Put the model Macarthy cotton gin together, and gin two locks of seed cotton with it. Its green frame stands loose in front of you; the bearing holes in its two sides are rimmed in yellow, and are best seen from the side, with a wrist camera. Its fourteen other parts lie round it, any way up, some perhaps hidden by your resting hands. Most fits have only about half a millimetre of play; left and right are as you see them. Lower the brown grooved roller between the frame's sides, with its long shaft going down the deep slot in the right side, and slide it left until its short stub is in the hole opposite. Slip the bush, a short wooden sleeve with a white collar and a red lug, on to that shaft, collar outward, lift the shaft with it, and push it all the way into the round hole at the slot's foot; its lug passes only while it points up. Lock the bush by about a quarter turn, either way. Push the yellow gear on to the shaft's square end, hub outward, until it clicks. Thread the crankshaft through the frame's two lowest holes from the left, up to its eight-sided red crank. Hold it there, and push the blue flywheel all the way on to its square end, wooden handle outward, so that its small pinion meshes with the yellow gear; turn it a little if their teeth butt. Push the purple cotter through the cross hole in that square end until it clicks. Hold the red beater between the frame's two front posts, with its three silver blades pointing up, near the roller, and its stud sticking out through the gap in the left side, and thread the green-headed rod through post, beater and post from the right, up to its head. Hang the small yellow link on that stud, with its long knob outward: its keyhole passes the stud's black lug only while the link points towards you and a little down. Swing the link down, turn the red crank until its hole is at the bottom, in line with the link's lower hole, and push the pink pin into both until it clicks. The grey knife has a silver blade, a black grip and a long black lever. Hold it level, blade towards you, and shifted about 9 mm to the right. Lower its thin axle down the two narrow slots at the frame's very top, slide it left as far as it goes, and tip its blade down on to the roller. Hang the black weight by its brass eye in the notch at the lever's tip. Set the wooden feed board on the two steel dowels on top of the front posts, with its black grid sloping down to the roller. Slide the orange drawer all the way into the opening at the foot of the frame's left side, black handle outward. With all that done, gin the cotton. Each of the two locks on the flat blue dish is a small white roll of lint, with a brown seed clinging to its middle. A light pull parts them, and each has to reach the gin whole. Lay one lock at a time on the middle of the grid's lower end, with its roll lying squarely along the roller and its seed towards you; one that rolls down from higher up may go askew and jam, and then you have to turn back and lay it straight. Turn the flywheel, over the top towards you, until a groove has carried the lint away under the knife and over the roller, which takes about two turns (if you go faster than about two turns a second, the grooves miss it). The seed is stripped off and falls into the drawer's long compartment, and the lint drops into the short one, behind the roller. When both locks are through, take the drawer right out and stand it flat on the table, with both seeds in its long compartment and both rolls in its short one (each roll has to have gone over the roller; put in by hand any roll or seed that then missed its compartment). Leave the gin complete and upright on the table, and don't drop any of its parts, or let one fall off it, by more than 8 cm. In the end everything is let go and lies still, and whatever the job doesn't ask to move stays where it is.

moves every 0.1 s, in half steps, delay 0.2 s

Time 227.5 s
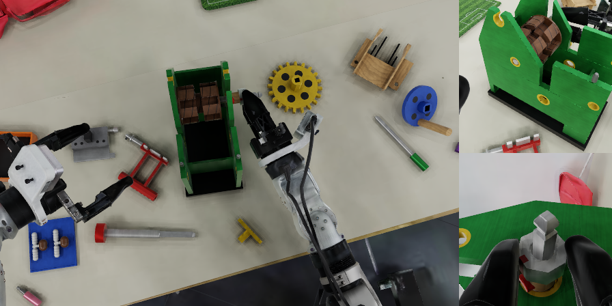C576 R501680323451488586499599513025e545690242 L456655292571533562566501425081e436639219

R510500501492502500490
R510500501
R510500501
R510500503
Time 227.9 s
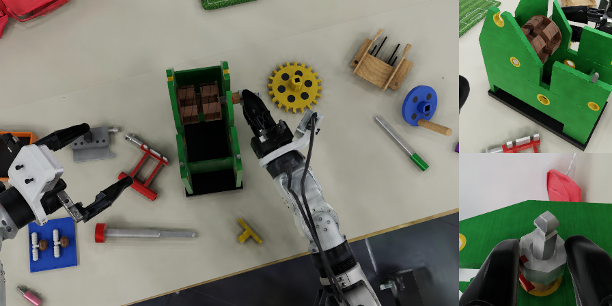C576 R501680323451495587500600506025e544690242 L456655292571533562566501425081e436639219

R508500502
R508500500
R508500502
R506500502
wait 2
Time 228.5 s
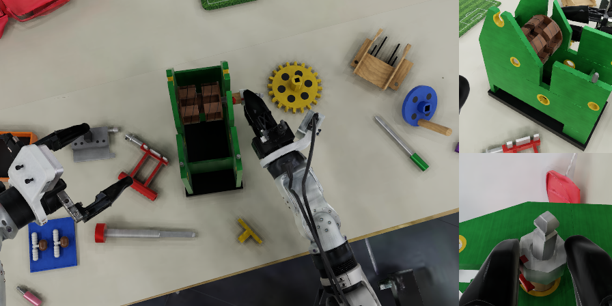C576 R502681323451495587500600506025e545690242 L456655292571533562566501425081e436639219

R501500502490502499490
R501500502480502498490
R499500502474502497490
R498498501472502496490
